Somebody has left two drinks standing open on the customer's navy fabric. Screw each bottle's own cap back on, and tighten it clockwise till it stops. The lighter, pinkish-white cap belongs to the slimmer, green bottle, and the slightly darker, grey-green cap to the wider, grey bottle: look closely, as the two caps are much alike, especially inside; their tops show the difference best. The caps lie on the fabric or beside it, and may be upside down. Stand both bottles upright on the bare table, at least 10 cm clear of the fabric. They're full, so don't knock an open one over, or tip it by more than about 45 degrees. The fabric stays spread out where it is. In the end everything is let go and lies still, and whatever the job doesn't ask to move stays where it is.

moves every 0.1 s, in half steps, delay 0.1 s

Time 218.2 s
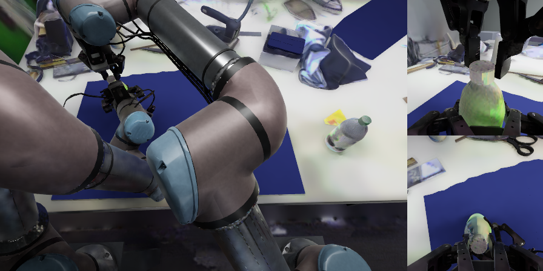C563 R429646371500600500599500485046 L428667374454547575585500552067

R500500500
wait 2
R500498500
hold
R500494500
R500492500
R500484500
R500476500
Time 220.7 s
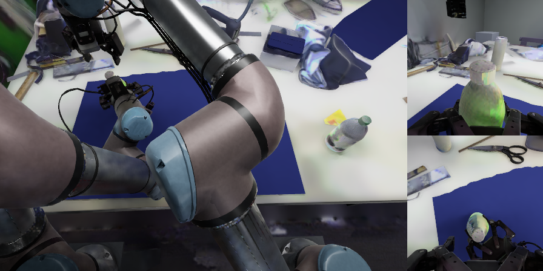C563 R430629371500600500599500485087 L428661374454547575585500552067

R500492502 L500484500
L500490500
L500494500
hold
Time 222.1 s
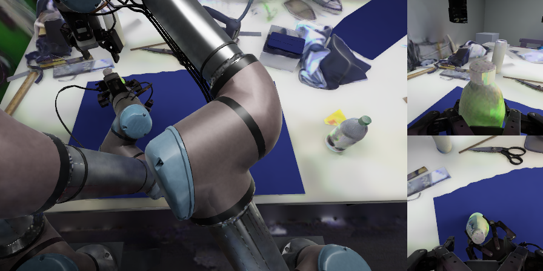C563 R430628371500600500599500485087 L427658374453547575585500553067

L308512505498470500490
L238514497498460500490
L279512494498466500490
L241512475498460500490
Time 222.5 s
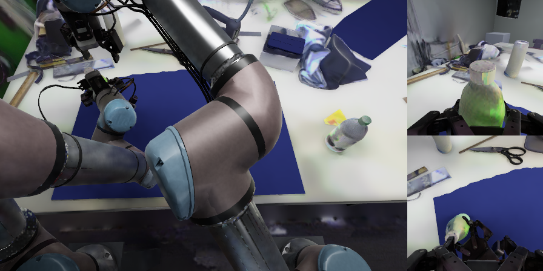C563 R429628371500600500599500485087 L404660375444547568577500563067

L212512453500456500490
L266510456500464500490
L239510432500460500490
L233510411500458500490
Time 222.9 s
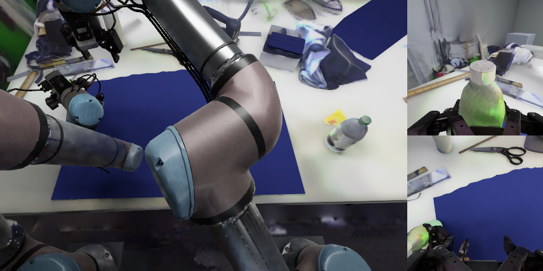C563 R429628371500600500599500485087 L373661371434547558566500575067

L288508424500468500490
L289508412500468502490
L314508411500470502490
L347506422500476502490
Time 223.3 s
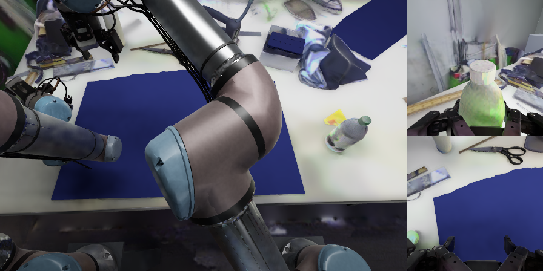C563 R429628371500600500599500485087 L346662361426547548554500584067

L393504442500482502490
L434504463500490500490
L464502479
L483502490
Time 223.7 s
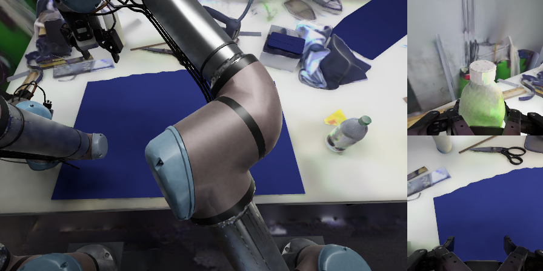C563 R430628371500600500599500485087 L334662354422546543548500588067

L493502495
L496502498
hold
hold
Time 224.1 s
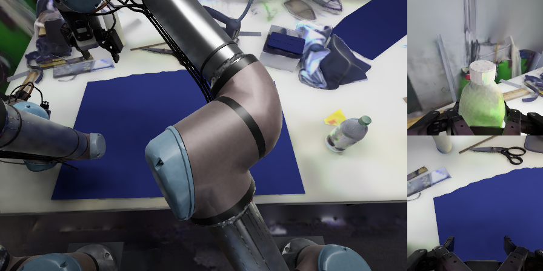C563 R430628371500600500599500485087 L332662353422547543548500588067

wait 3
L500504500
L500510500
L500520500
L500526500
L500528500
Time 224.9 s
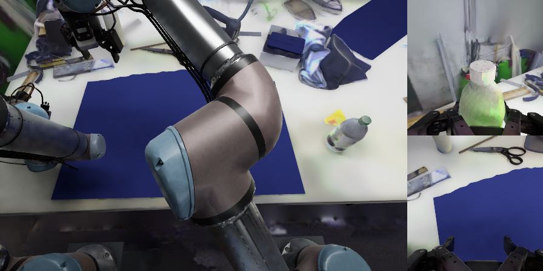C563 R430628371500600500599500485087 L332664353422547543548500588067

L500528500
L500524500
L500520500
L500514500500500500520
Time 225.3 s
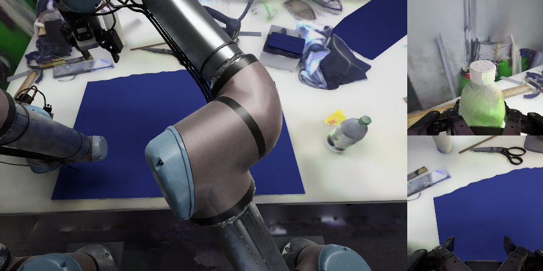C563 R430628371500600500599500485087 L332667353422547543548500588067

L500510500500500500520
L500506500500500500520
L500506500500500500520
L502502500500500500516
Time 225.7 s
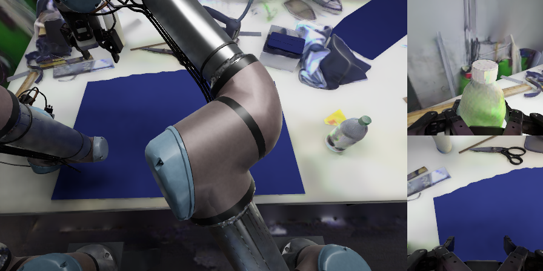C563 R430628371500600500599500485087 L332668353422547543548500588086

L502498500
L506492499
L508486497
L513476494
L515468490
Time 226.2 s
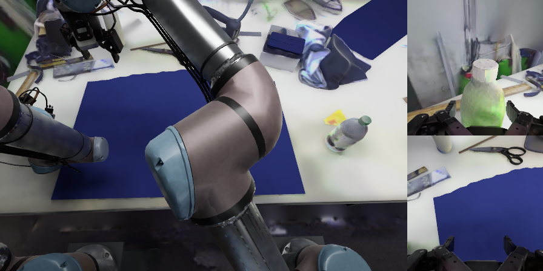C563 R430628371500600500599500485087 L333668353422547543548500588087

L517464490
L520462488
L520460488
L520460488
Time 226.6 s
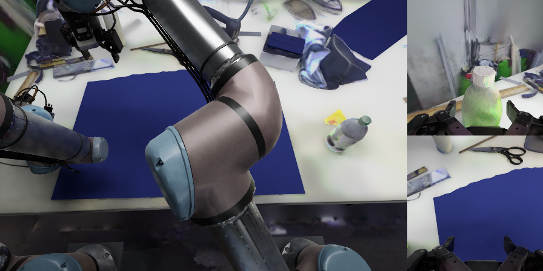C563 R430628371500600500599500485087 L335664352422547543548500588087

L520458488
L520458488
L520458488
L520460488
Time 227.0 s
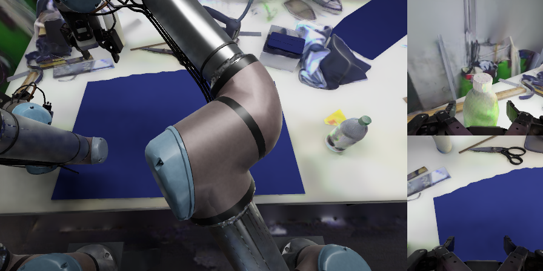C563 R430628371500600500599500485087 L337659351422547543548500588087

L520460486
L522460487
L520458488
L517458490
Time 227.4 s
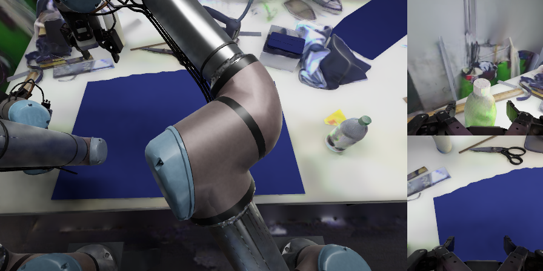C563 R430628371500600500599500485087 L340654350422547543548500588087

L513460492
L509464495
L504474497
L502484496
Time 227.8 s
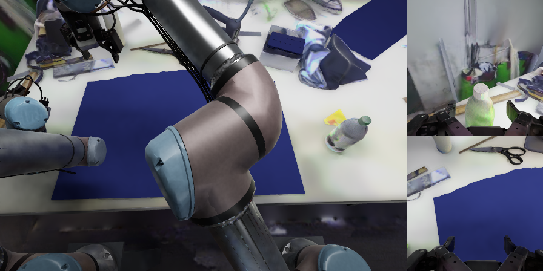C563 R430628371500600500599500485087 L341650349422547543548500588087

L500490498
L500494498
hold
hold
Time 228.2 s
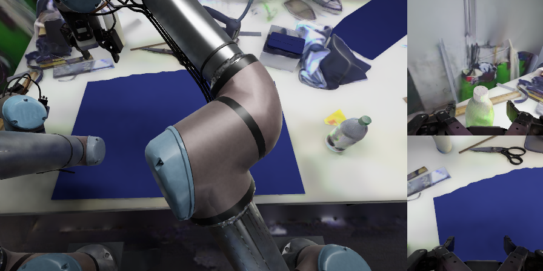C563 R430628371500600500599500485087 L341649349422547543548500588087

hold
hold
hold
hold
hold
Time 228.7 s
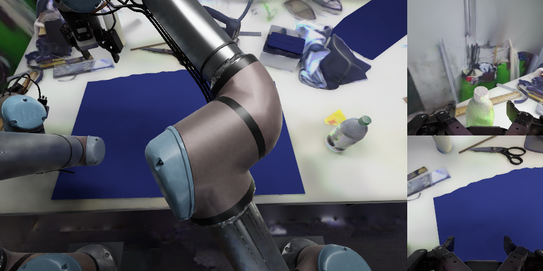C563 R430628371500600500599500485087 L341648349422547543548500588087

hold
hold
hold
hold
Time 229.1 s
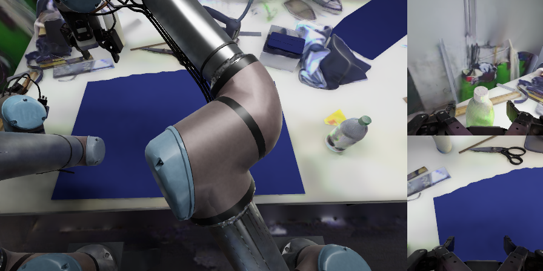C563 R430628371500600500599500485087 L341648349422547543548500588087

hold
hold
hold
hold
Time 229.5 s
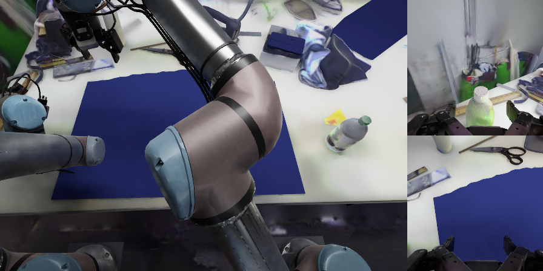C563 R430628371500600500599500485087 L341648349422547543548500588087

done
